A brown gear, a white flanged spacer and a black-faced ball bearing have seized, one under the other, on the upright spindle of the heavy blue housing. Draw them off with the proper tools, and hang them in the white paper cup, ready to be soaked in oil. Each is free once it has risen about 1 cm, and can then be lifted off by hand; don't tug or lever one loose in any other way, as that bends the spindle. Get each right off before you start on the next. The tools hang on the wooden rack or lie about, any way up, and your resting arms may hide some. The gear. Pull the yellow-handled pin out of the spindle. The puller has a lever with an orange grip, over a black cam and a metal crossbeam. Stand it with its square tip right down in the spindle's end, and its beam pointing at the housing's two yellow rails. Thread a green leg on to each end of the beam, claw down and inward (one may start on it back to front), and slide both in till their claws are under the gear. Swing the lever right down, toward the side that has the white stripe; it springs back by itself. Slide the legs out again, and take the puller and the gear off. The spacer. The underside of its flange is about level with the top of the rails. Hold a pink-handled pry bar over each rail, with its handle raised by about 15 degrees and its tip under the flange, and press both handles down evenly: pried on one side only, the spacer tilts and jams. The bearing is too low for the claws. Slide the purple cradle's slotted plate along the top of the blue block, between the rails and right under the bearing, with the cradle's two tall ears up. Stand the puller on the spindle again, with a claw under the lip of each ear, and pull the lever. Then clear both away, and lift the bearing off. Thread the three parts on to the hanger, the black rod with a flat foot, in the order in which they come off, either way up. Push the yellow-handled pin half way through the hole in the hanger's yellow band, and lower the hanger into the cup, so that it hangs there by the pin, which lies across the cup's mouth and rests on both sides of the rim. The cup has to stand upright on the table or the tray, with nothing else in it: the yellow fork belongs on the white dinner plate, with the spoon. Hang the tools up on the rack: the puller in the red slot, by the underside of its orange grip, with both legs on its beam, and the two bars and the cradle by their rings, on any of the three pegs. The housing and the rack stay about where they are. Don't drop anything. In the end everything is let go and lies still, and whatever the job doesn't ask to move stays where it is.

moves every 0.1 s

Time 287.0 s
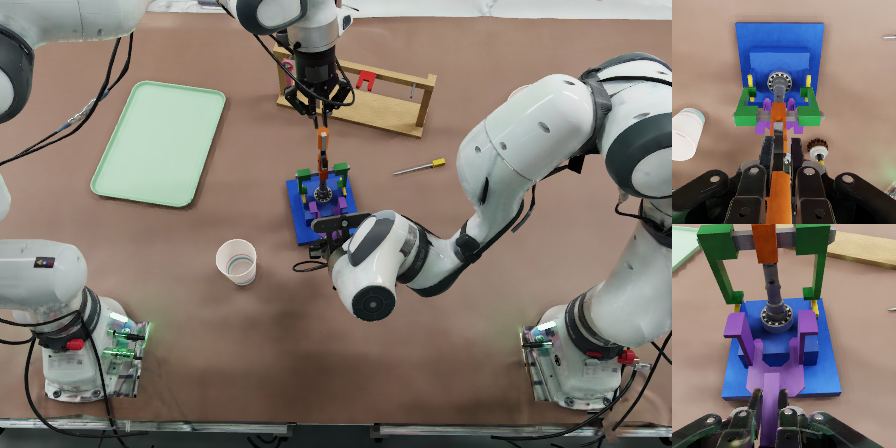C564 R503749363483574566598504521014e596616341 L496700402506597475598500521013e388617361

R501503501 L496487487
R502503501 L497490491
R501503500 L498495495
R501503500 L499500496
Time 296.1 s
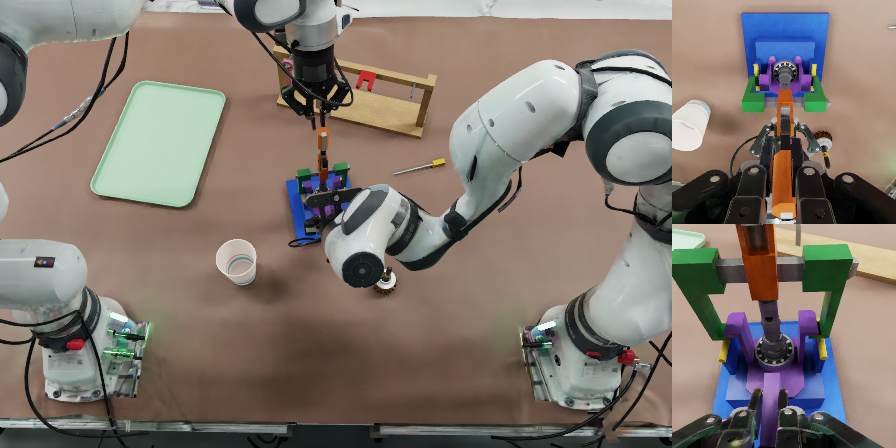C564 R500751377484574566598501522014e595620347 L495697399505597475598500520013e388615358

R499501502500500501529
R499501502500500501529
R500501500499501500519
R500502496499501500506
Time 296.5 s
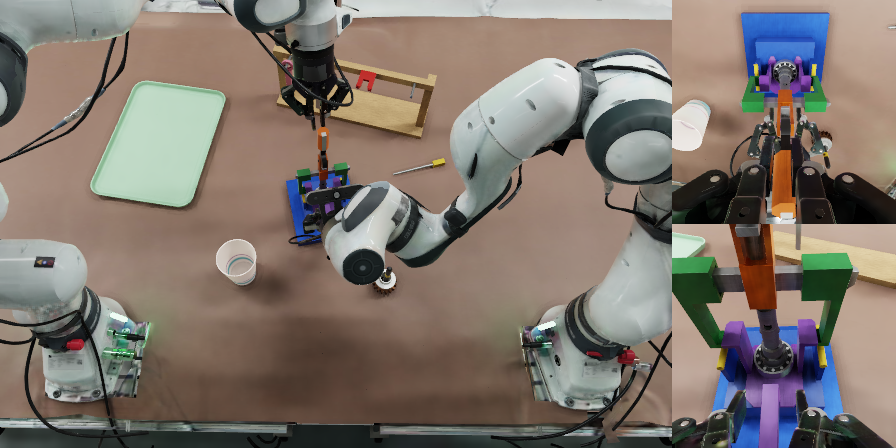C564 R500750379484573566598501522043e595620347 L495697399505597475598500520013e388615358

R500502494
R500502494
R500502494
R500501494
R500501494
R500501494
R500501494
R500501494
R500501494
R500500495
R500500496
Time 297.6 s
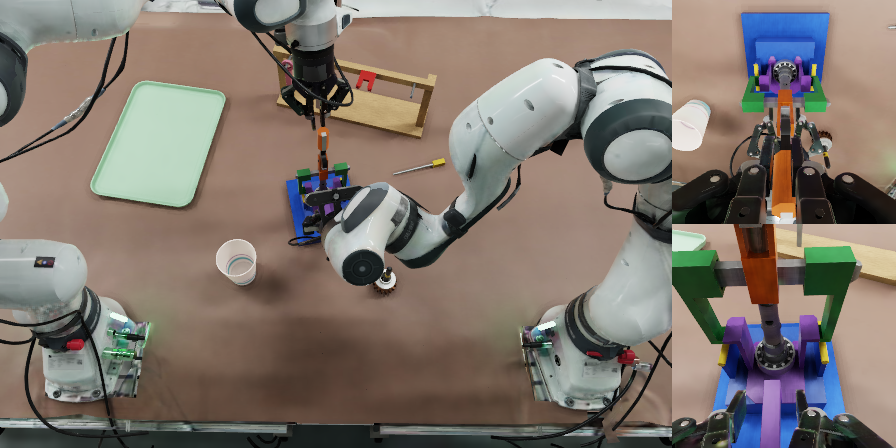C564 R500751378484574566597501522043e595620348 L495697399505597475598500520013e388615358

R503491489
R505482483
R509472475 L503500492501500501500
R513463472 L506499484
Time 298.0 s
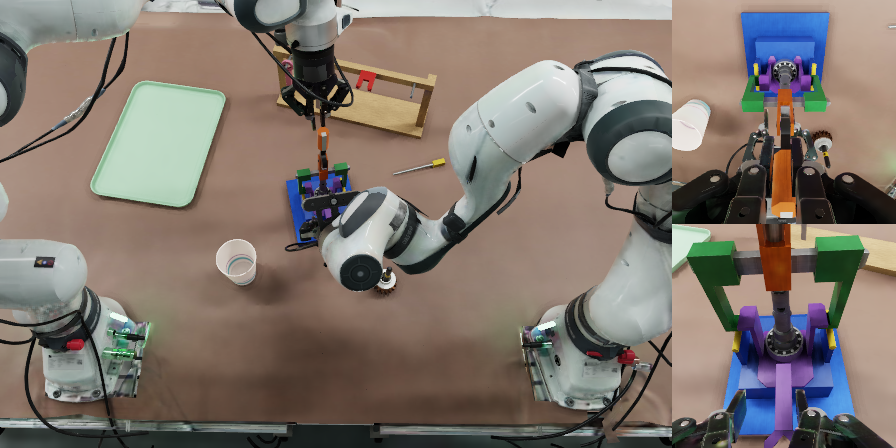C564 R498750374483575564597503522043e595620347 L495697399505597475598500520013e388615358

R518455473 L507498477503500502500
R523451475504500499500 L507496473504499502500
R527451477504500499500 L505496472506499502500
R528453478504501499500 L504496472506499502500
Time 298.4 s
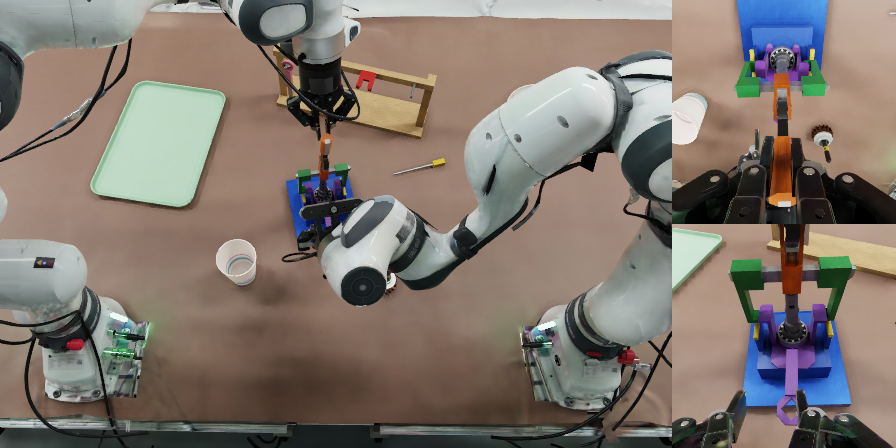C564 R498740364483576563597504522043e599614339 L498697393504597477598501519013e389614356

R527460483504501499500 L503498471506499502500
R525466487504501499500 L504501469506499502500
R522477495503500499500 L505507466506499502500
R520485501503500498500 L505512464506499503500
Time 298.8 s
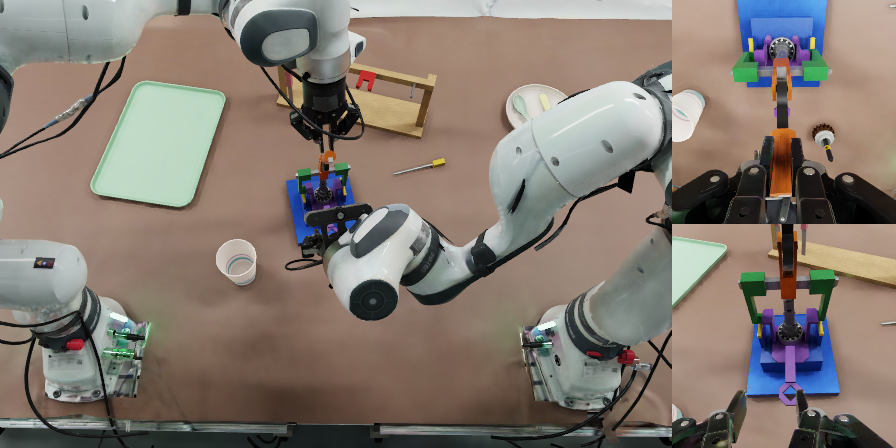C564 R500731357482575564597504523043e604608328 L500698385503599483598501519013e389610348

R518491506 L505519464507499503500
R516494507 L505525465507499503500
R514495506 L504533467507499503500
R514495505 L504539470508500503500
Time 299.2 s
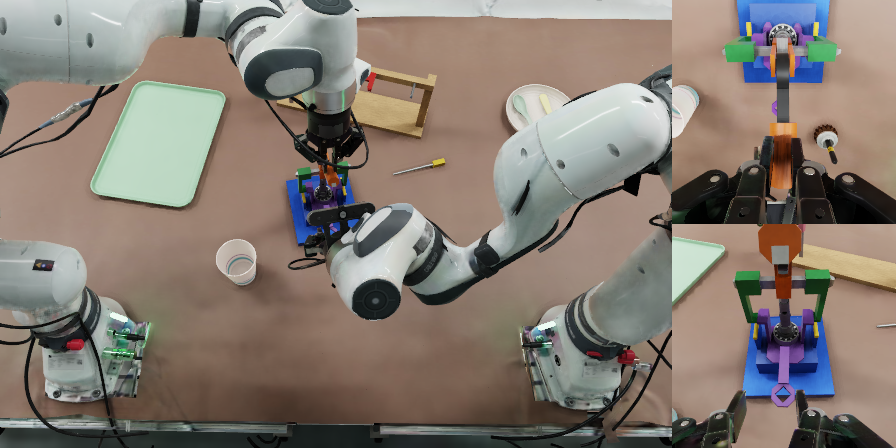C564 R502731357483575564597502523043e605607327 L501703376501599489598501520013e390608343

R512494504 L502543479509500503500
R510493503 L500544487509500503500
R509492503 L499541495508500503500
R508492503 L498538500507501502500
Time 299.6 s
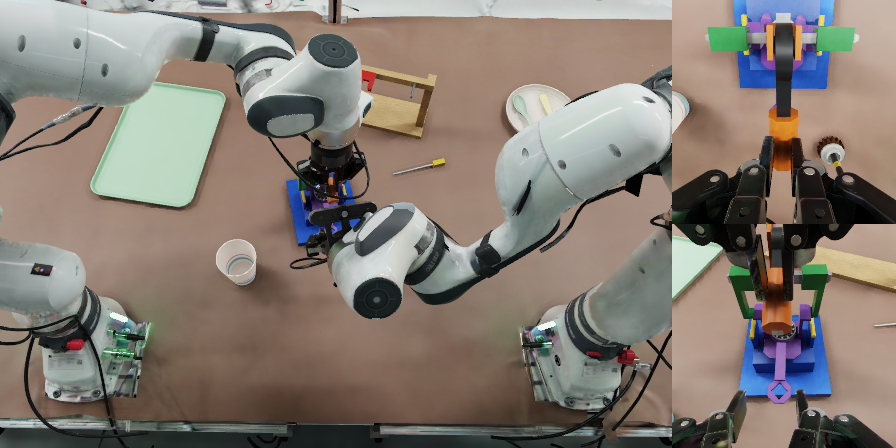C564 R503731358484575564597502522043e606607327 L502713372500600498598500521013e392608342

R507492503 L498529502504501502500
R507494502 L498521502
R506495502 L499515501
R506496502 L499512501
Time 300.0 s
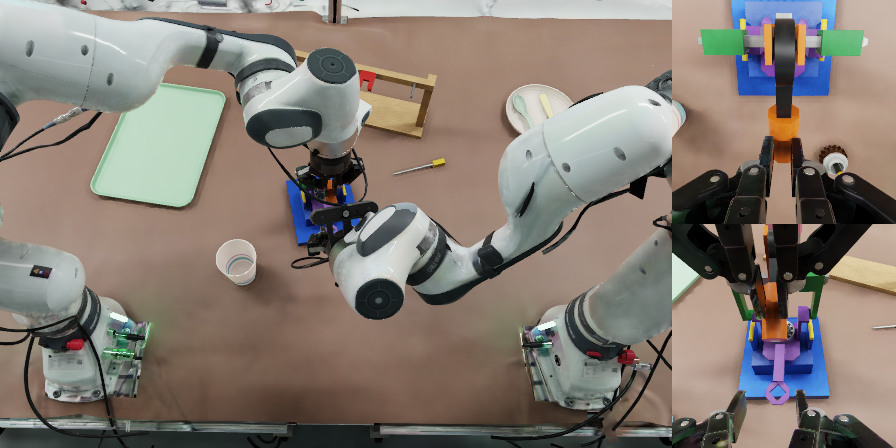C564 R503730358484574565597502522043e607606326 L501717372500600500598500521013e392608342

R505496502 L500512501
R505496502 L500512501
R505496502 L500500499498500501500
R505496502 L501489498496500501500
R505496502 L500476500494500501500
R504496501 L500464502492501500500
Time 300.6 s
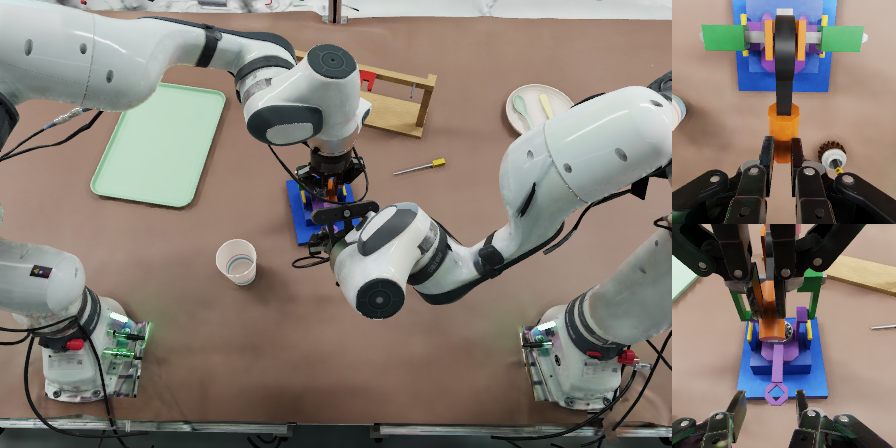C564 R504730358484574565598502522043e607606325 L502715372500600497598500522013e392608342

R503496501 L498457510492502500500
R502497500 L495454516492502499500
L493457523493502499500
L491460526492502499500
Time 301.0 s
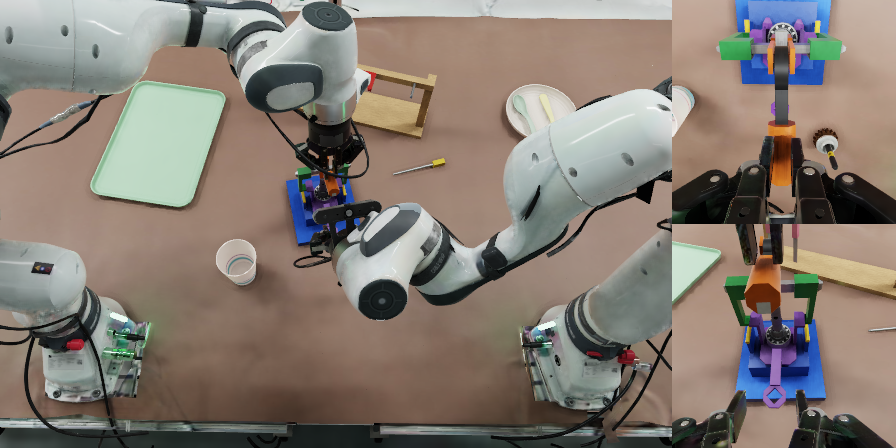C564 R505729358484574566598501522043e608605324 L501704377502599490598500522013e391608342

L491467530492502500500
L491473533491502500500
L493475531491502499500
L497476527491502498500
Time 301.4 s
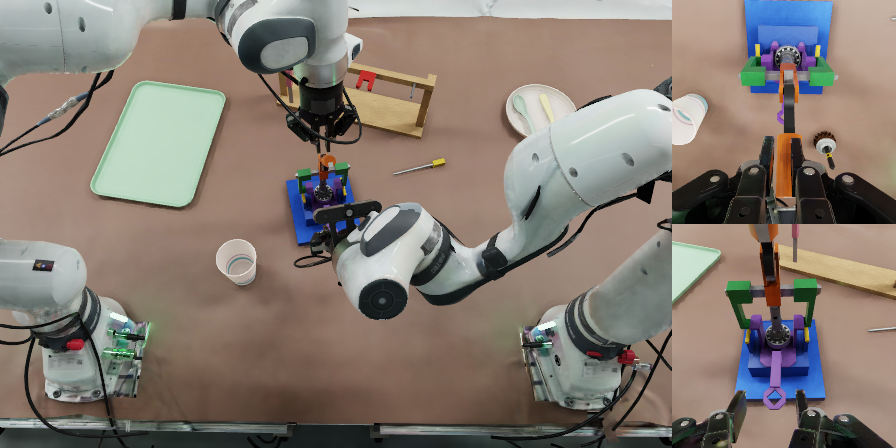C564 R505729358484574566598501522043e608605324 L498696386502599487598501522013e389608343

L500473519492502498500
L502468512493502499500
L503467506494502499500
L503467503495502500500
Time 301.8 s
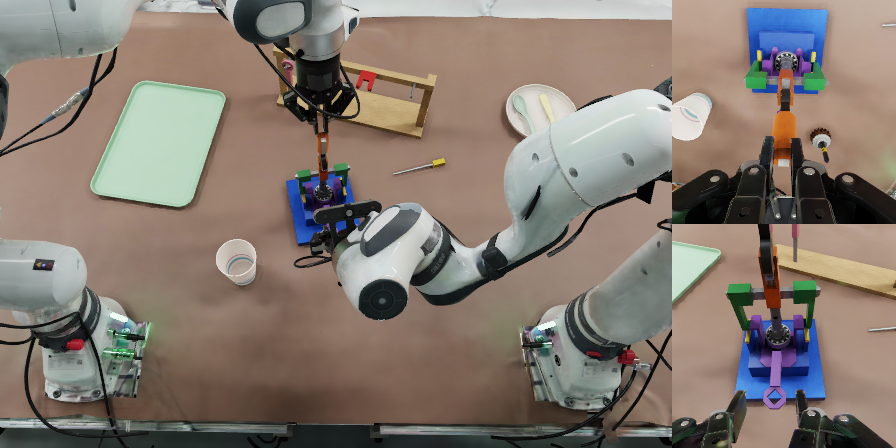C564 R505729358484574566598501522043e608605324 L497688391503599484597501523013e389609346

L503477501495502500500
L503486499496503500500
L504493498496503500500
L503497498496503500500
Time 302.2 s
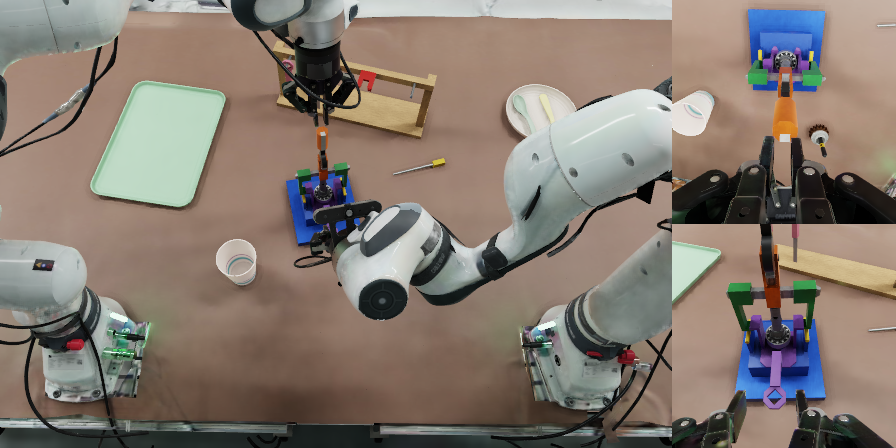C564 R505729358484574566598501522043e608605324 L497684392503599484597501522013e389609346

L503497498495502500500
L503497499495502500500
L503497499496502500500
L503497499496502500500
L503498499496502500500
L503498499496502500500
L503498499496502500500
L503498499496502500500
L503498499496502500500
L503498500496502500500
L503498501497502499500
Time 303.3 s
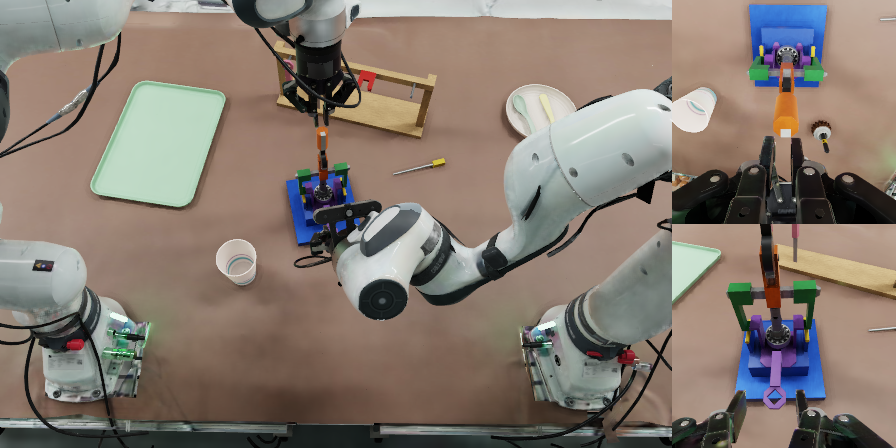C564 R505729358484574566598501522043e608605324 L497684391502598482598502521013e390609347

L503499501
hold
hold
hold
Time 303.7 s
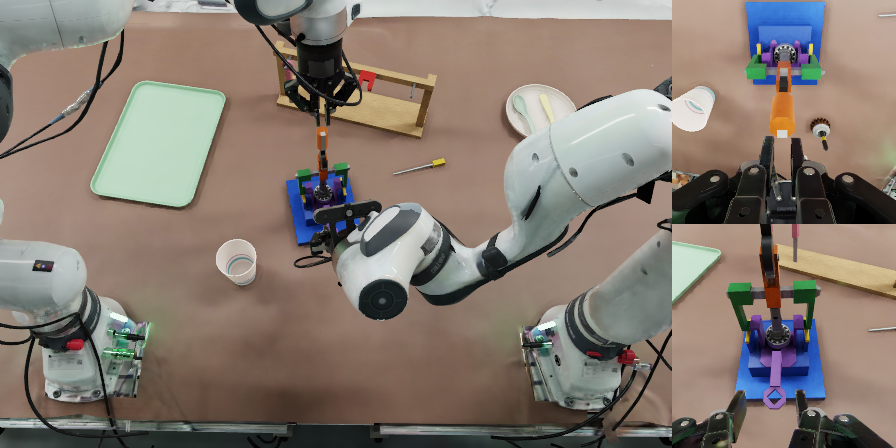C564 R505729358484574566598501522043e608605324 L498684391503598480598501520013e390610348

hold
hold
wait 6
R496509510495501499505
R493519520491502498505
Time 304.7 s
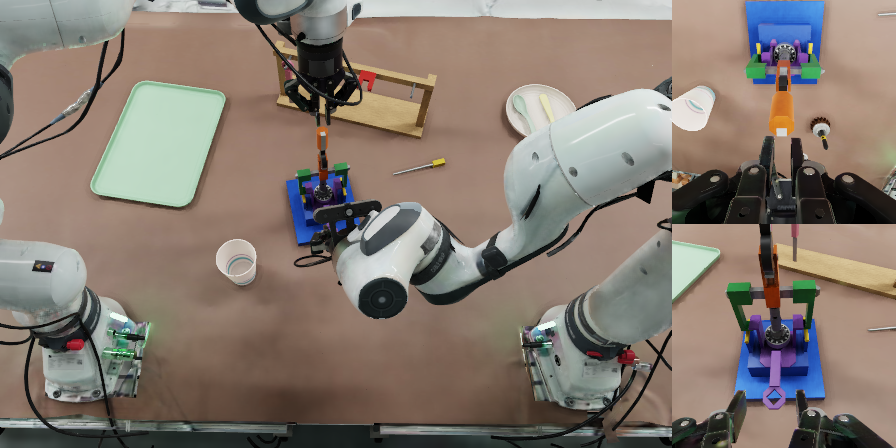C564 R505729358484574565598501522043e608605324 L498683391503598480598501520013e390610348

R489530532486503496505
R485541539482503495500
R483548535482503495500
R483551529484502495500
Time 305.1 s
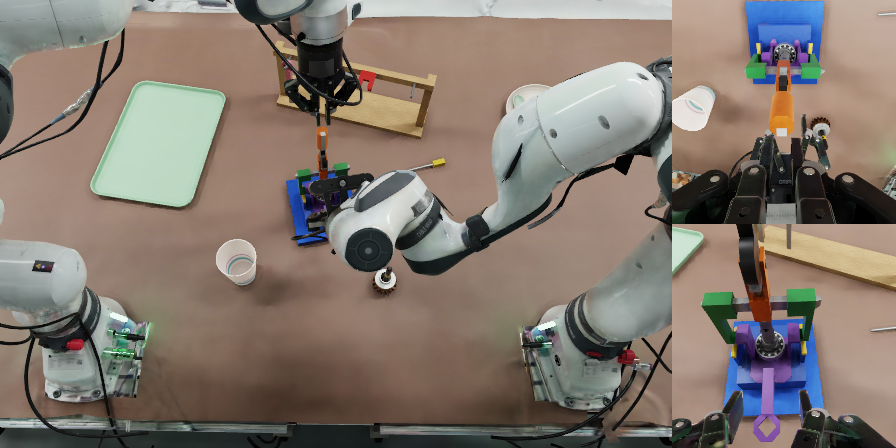C564 R504734371489582557598500519048e606609333 L498683391503598480598501520013e390610348

R485550519487502496500
R486547513491501498500
R487541510495500499500
R488537510
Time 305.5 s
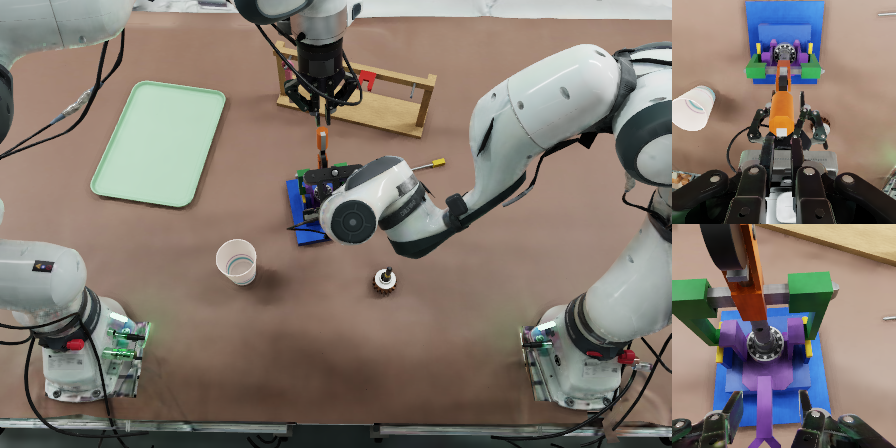C564 R502744376492586550599499517048e602614344 L498683391503598480598501520013e390610348

R489529506
R490522502
R491517499
R492513498
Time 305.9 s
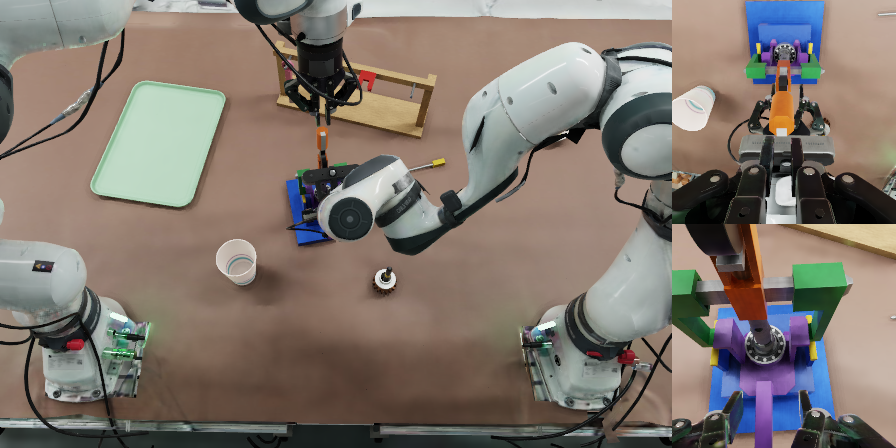C564 R502748378492587548598499518048e600617348 L498683391503598480598501520013e390610348

R492513498
R493513499
R493513499
R494513500
R494513500
R494513500
R494513500
R494513500
R494513499
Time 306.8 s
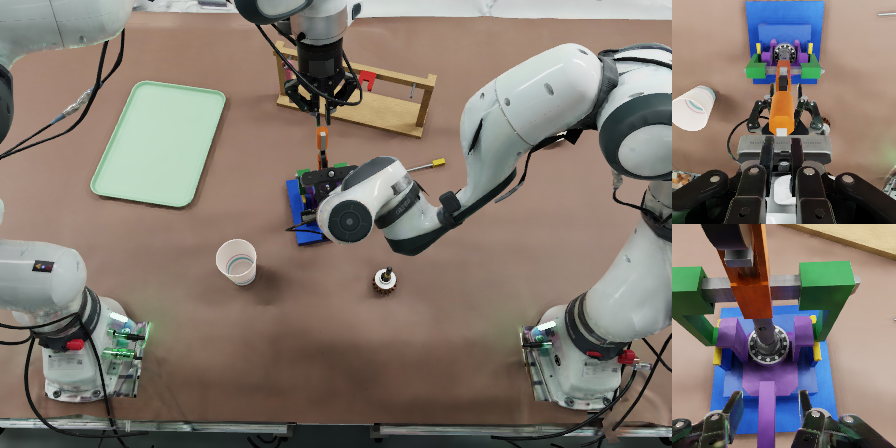C564 R501748378492587549598499519048e600618348 L498683391503598480598501520013e390610348

R495511498
R497506499
R499502500
hold
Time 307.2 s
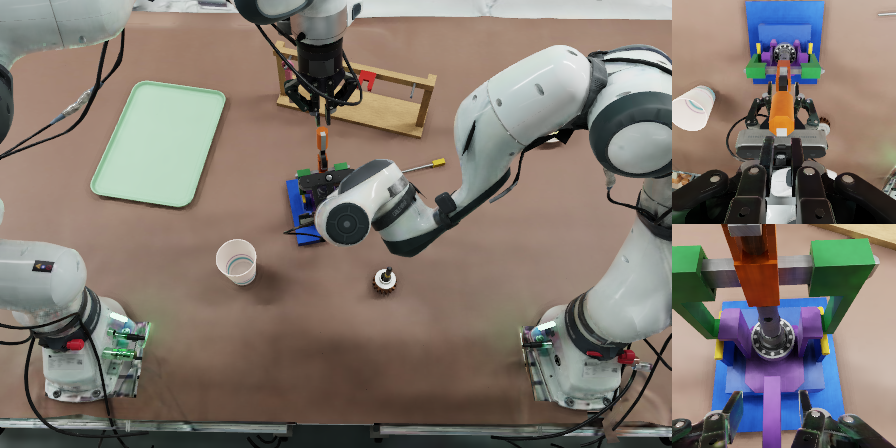C564 R500751377491587548598499519048e598620350 L498683391503598480598501520013e390610348

R500499501
R501499501
R501499501
hold
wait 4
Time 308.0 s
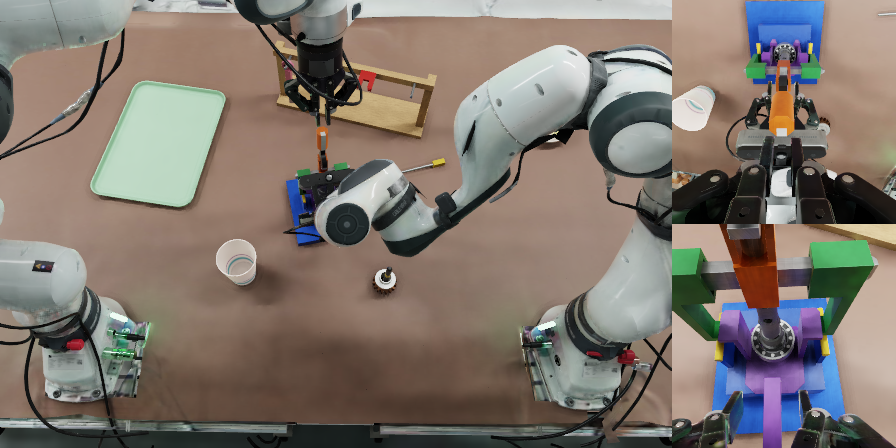C564 R500751377491587549598500518048e598620350 L498683391503598480598501520013e390610348

hold
hold
hold
hold
hold
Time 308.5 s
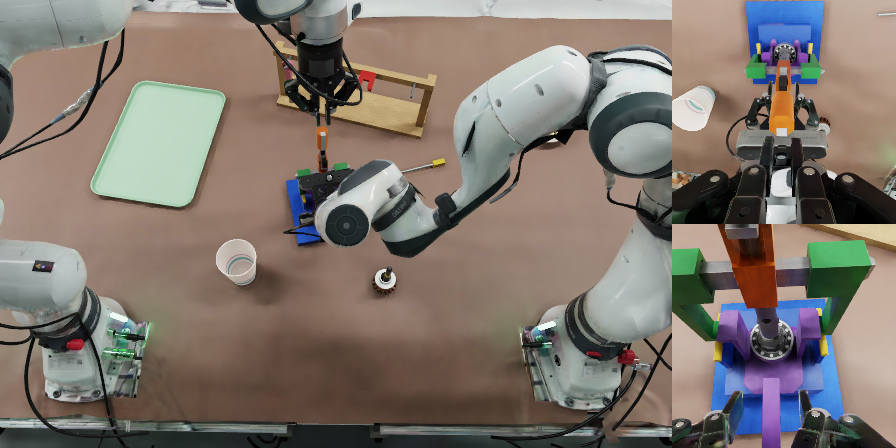C564 R500751377492587549598499518048e598620349 L498683391503598480598501520013e390610348

R500499500500500500460
R500499500500500500460
R500499500500500500460
R500499500500500500469
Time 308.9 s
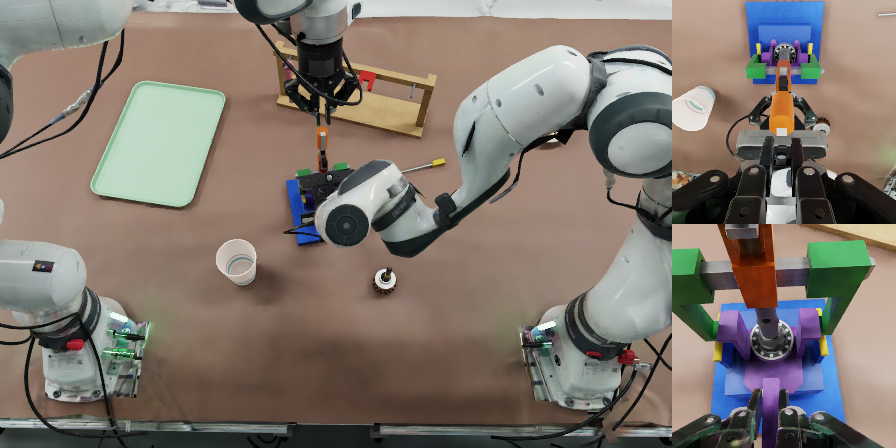C564 R500751377492587549598499518015e598620349 L498683391503598480598501520013e390610348

R500499500500500500485
R500499500500500500485
R500499500500500500485
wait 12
R502499494
R503499487
R505499481
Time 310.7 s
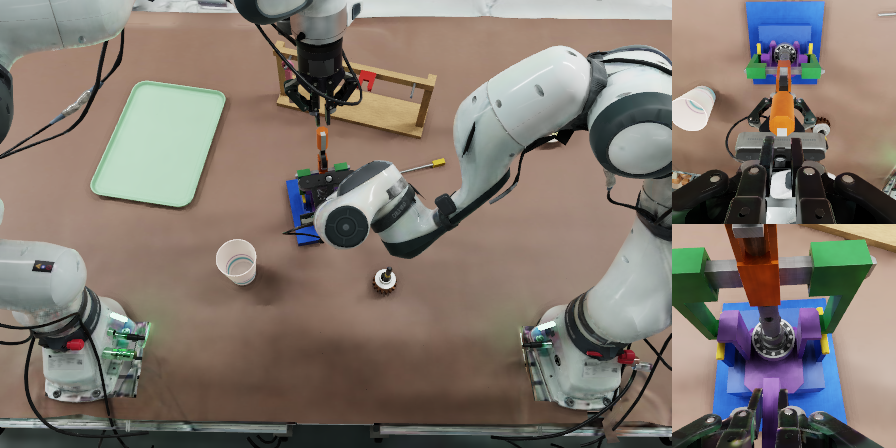C564 R500751377491587549598499518014e598620349 L498683391503598480598501520013e390610348

R507499475
R510498469
R511496464
R514493460
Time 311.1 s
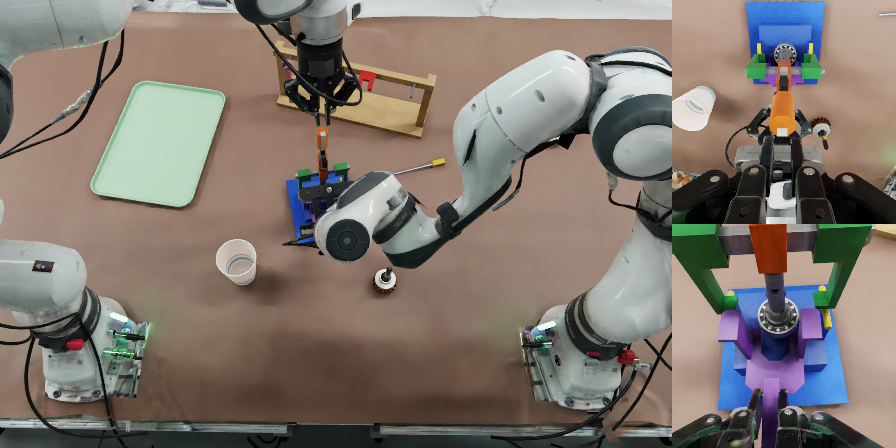C564 R499751369491587548598500518014e597619348 L498683391503598480598501520013e390610348

R517489460
R519478465
R520467471
R534457488502492490490
